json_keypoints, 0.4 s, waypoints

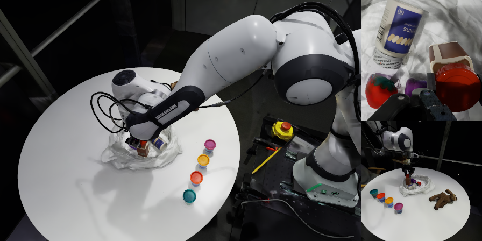R 659 143 109, 0 0 -100, -1 100 0, 43. Camera 327 497 860, 24 -55 -80, -92 -40 0
{"arm": {"points": [659.0, 143.2, 228.9, 658.8, 111.8, 108.9, 658.3, 175.2, 109.0]}}

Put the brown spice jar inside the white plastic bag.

{"arm": {"points": [657.9, 142.3, 236.3, 657.9, 100.2, 116.1, 657.1, 185.3, 116.4]}}
